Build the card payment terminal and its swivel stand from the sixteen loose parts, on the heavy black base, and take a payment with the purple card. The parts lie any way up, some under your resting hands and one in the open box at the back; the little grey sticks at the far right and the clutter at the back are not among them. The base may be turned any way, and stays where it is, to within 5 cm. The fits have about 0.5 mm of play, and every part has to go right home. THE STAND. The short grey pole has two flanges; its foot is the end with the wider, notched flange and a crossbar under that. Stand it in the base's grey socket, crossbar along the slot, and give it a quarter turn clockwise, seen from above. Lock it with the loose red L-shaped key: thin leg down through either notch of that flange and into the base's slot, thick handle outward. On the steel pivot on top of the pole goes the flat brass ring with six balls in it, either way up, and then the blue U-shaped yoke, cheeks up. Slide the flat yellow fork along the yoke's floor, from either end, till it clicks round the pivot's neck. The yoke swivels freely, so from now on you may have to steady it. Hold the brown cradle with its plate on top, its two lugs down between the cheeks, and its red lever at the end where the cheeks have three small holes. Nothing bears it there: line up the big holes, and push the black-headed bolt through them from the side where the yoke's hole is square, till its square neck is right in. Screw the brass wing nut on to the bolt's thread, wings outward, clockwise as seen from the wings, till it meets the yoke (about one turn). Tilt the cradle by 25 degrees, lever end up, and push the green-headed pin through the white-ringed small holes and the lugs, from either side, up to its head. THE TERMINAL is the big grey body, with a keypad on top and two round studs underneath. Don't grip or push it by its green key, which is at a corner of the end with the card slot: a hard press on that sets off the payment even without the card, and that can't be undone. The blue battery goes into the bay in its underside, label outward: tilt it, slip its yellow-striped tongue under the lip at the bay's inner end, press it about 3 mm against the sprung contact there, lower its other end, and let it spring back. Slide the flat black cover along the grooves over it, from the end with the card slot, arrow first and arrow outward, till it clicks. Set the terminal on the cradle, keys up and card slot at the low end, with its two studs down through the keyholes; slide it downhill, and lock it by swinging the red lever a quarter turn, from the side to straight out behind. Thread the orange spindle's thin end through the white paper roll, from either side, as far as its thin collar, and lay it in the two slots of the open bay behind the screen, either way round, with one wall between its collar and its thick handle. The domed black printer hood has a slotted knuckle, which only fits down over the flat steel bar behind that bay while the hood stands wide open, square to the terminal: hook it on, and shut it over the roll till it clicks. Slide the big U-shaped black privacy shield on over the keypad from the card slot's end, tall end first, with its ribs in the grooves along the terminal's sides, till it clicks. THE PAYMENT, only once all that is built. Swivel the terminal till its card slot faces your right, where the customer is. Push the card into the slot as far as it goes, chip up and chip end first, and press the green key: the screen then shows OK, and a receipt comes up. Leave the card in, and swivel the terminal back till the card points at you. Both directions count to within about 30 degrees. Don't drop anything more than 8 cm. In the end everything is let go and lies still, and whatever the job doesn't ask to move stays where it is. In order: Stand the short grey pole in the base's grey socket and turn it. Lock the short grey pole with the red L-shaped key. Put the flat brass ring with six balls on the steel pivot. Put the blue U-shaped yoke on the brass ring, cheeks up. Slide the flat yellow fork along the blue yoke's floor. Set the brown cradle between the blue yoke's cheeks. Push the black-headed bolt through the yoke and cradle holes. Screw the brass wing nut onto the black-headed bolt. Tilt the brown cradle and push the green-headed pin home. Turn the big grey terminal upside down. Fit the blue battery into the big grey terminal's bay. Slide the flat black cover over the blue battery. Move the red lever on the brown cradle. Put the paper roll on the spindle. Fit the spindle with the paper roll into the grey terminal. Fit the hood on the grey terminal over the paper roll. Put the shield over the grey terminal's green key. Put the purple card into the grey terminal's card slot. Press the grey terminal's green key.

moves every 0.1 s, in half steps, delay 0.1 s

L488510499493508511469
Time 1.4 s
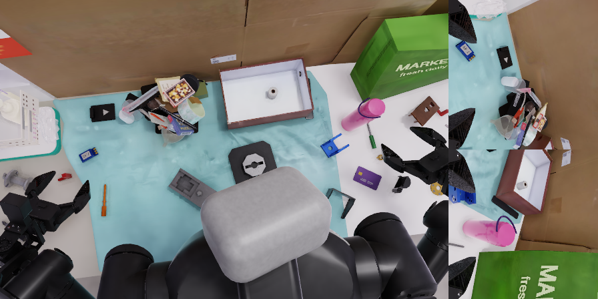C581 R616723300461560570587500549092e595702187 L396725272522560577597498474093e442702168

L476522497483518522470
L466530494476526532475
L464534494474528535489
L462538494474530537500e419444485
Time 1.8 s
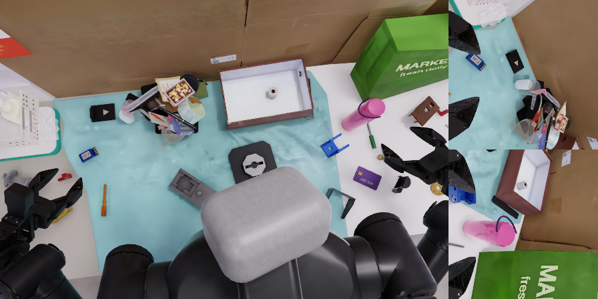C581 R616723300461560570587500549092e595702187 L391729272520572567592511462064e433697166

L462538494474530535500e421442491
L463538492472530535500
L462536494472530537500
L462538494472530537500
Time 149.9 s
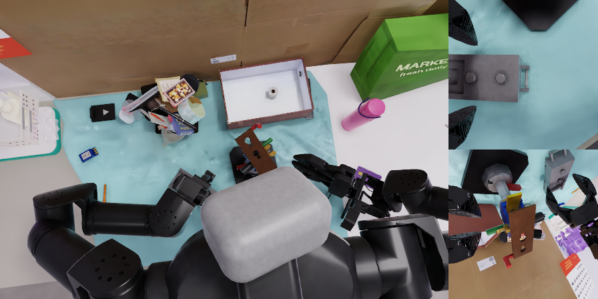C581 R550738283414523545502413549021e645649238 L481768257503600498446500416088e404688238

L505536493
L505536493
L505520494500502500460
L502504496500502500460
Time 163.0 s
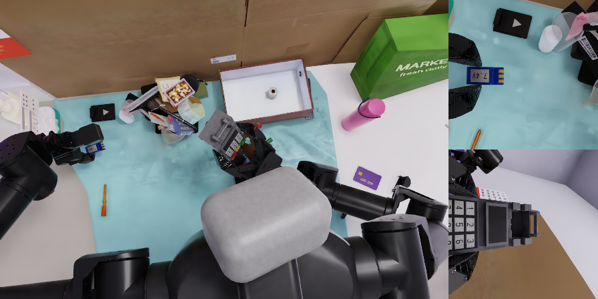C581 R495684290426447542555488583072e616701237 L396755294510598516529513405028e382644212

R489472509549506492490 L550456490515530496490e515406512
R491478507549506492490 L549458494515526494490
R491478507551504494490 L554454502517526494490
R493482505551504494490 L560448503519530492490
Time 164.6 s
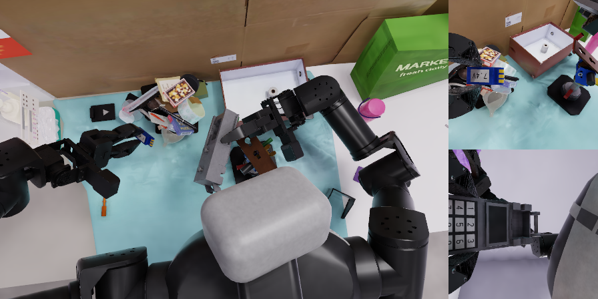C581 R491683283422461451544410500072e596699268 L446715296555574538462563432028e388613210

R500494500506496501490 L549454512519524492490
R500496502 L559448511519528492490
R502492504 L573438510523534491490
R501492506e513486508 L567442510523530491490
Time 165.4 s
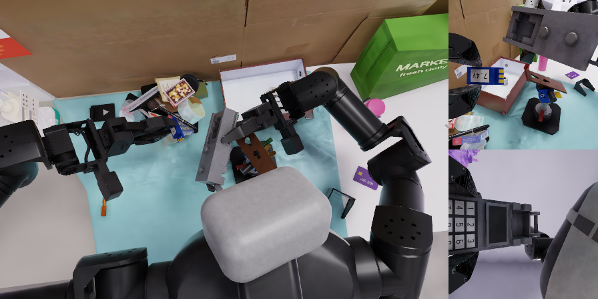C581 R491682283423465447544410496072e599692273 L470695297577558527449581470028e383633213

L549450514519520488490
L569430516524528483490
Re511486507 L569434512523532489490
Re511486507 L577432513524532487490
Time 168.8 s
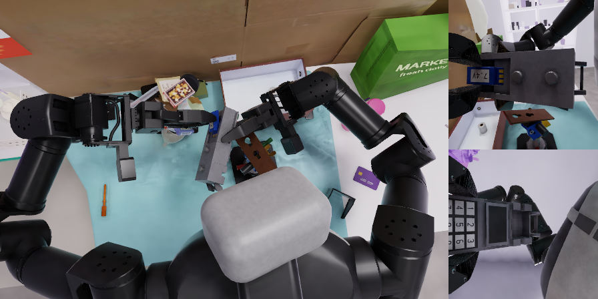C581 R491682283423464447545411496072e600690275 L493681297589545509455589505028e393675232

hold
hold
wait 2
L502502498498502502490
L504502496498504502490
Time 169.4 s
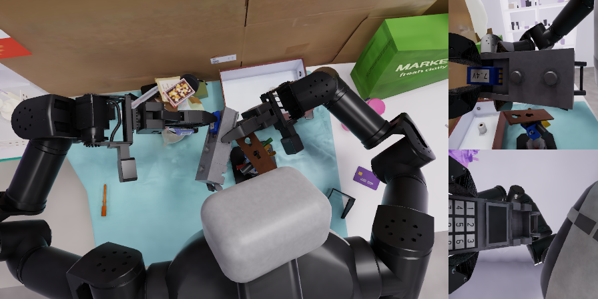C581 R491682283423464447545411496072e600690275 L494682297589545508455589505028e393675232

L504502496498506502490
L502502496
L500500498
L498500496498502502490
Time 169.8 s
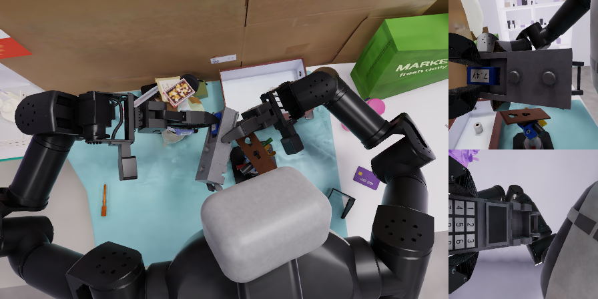C581 R491682283423464447545411496072e600690275 L495682296589546506454589505028e394676234

L499500492
L499500492498504502490
L499500492498506500490
L499500492498506500490
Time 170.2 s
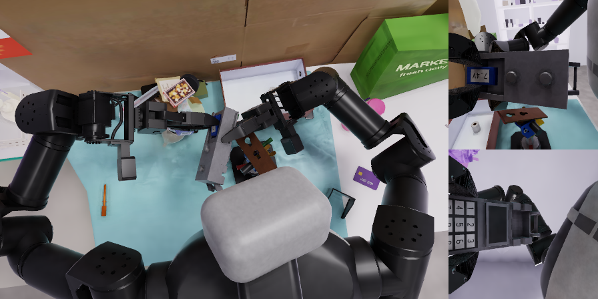C581 R491682283423464447545411496072e600690275 L495682295589546503454589504028e394675235

L499500492
L499500492498506502490
L499500492
hold
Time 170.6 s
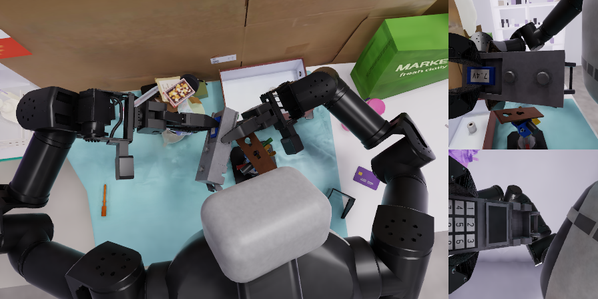C581 R491682283423464447545411496072e600691275 L494682294589546500454588504028e394675236

hold
hold
L502502498498506500490
L504502498496512500490
L506502501494514501490
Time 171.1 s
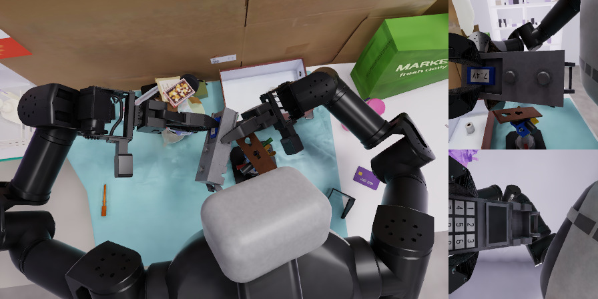C581 R491682283423464447545411496072e600691275 L495682294589546497454589505028e395675238

L506504501494516501490
L508504501494516501490
L508504501492516501490
L506502501494512499490
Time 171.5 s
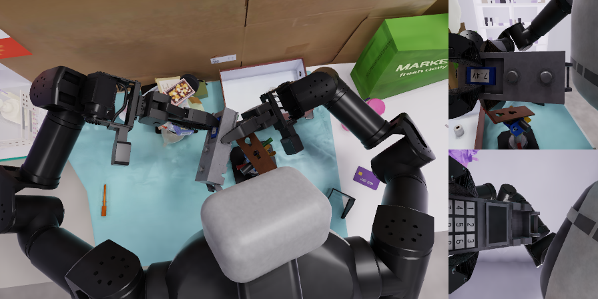C581 R491682283423464447545411496072e600691275 L496683294587547485454588506028e399675246

L506502501494512499490
L506504501492514501490
L506502501496510502490
L504502500
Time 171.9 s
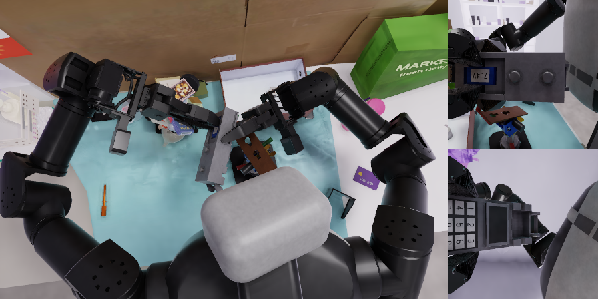C581 R491682283423464447545411496072e600691275 L496683294585546476454589505028e403675252

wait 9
L500500500
L502500502
hold
L502500504
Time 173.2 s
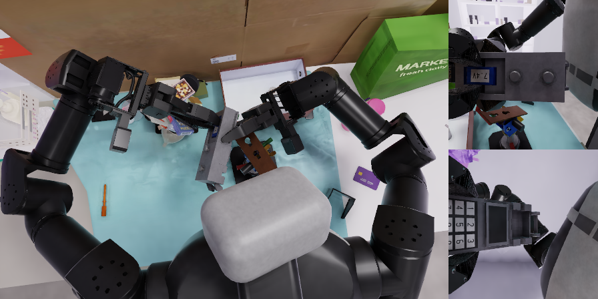C581 R492682283423464447545411496072e601690275 L497683294585546475454589506028e404674253

L502500504
L502500504
L500500504
hold
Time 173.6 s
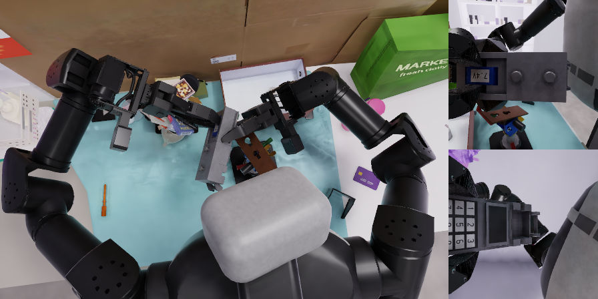C581 R492682284423464447545411496072e601690275 L497683295585546475454589506028e404674254

hold
hold
hold
L500500500
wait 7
L500500500500500500514
L500500500500500500506
L500500500500500500505
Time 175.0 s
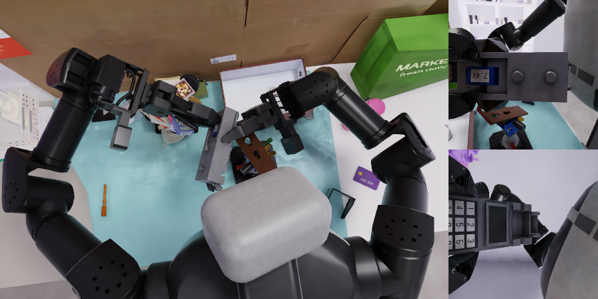C581 R491682283423464447545411496072e600690275 L497683295585546475454588506030e404674254

hold
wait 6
L471488509
L442476517500498502500
L414512534506482517519
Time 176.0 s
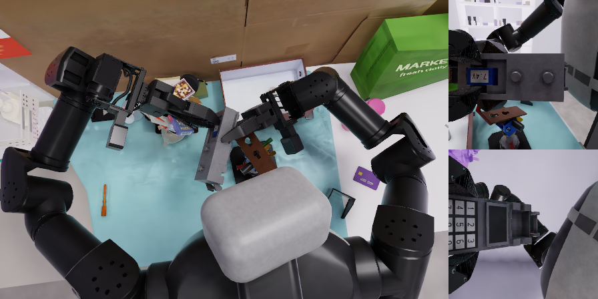C581 R491682283423464447545411496072e600691275 L494681295585546474454589506032e403673253

L401552537510472531519
L402568531510466533515
L408568528510464531506e460502427
L425556522507468525500e471506436
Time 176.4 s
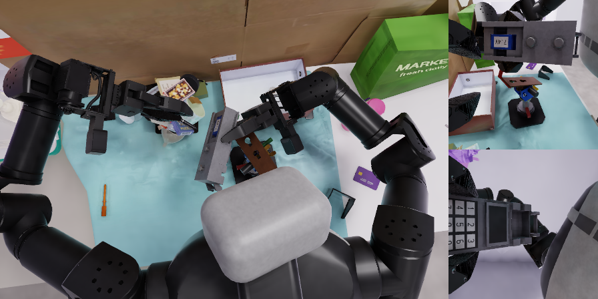C581 R491682283423464447545411496072e600691275 L475691302577563493437578501051e395668245

L444542516504474519500
L444542516504474517500
L437550519504470519500
L431552518502468520500
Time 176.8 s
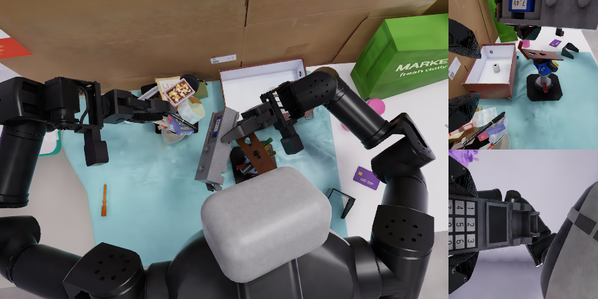C581 R491682283423464447545411496072e600691275 L463702306567573511427568490051e390668233

L434552517500468520500
L440546513498470516500
L449542510498472514500
L440550513498466516500
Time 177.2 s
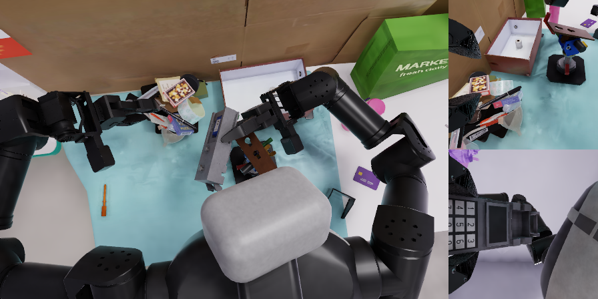C581 R491682283423464447545411496072e600691275 L451711310554581524424559473051e386663223

L430558516496462518500
L434554511494466517500e493478471
L449544508494472513500
L449544510495470511500
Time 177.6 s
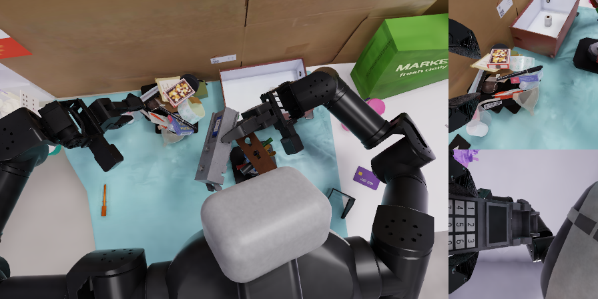C581 R491682283423464447545411496072e600691275 L439722314537586534427550453051e384657216

L440550513492466513500
L432558514490458515500
L427566518488454515500
L430568516486454515500
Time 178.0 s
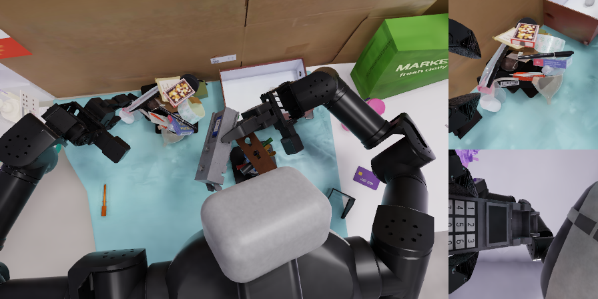C581 R491682283423464447545411496072e600690275 L426732318518591537438540432051e384659215

L429568520484452512500
L429564522484452512500
L429564522483452512500
L431564522483454512500
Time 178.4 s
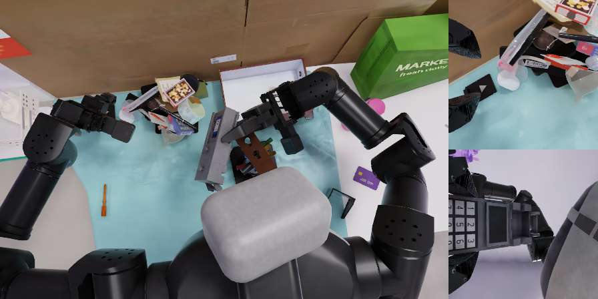C581 R491682283423464447545411496072e600690275 L410745321496596529462525411051e389672220

L433562525481454512500
L431564522479454512500e558558575
L431562524479454512500
L439556521481458510500
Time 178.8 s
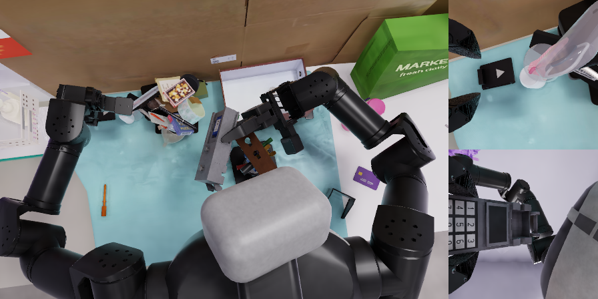C581 R491682283423464447545411496072e600690275 L395758325480597511492509401052e399684232

L447548520481464510500
L471526511489480505500
L491508505496494502500
L496500500
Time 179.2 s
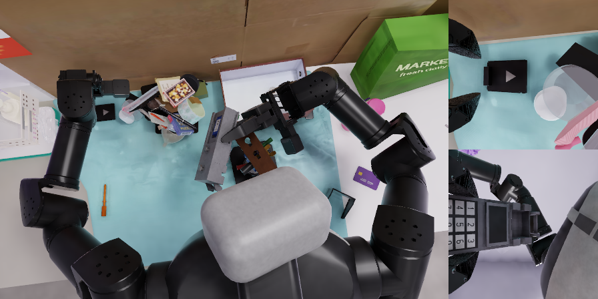C581 R491682283423464447545411496072e600690275 L387766328474597497511500401052e407687245

hold
hold
hold
L496512500
L492526499
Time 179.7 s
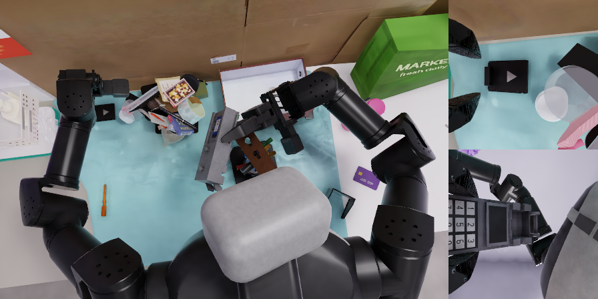C581 R491682283423464447545411496072e600690275 L387766328474597497511500401052e408687245

L492536497
L492536497
L492536497
L492534497
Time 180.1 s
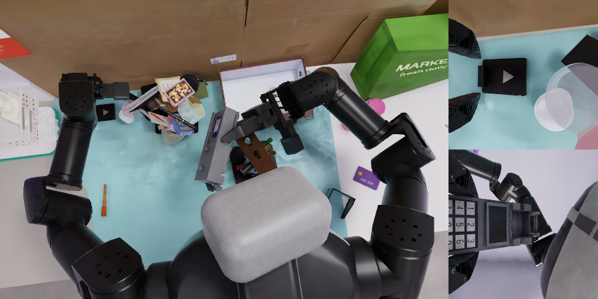C581 R491682283423464447545411496072e600690275 L385773328474597497511500401052e409688246

L496520498500500498460
L498506498500500498460
L498500500500500500460
L498502498500500500465
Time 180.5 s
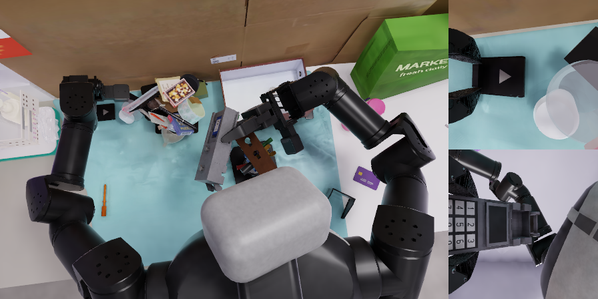C581 R491682283423464447545411496072e600690275 L385776328475597497510500401035e410689247

L498502498500500500465
L498502498500500500465
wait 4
L500466498
L502430498500502498490
L508392503508518487490
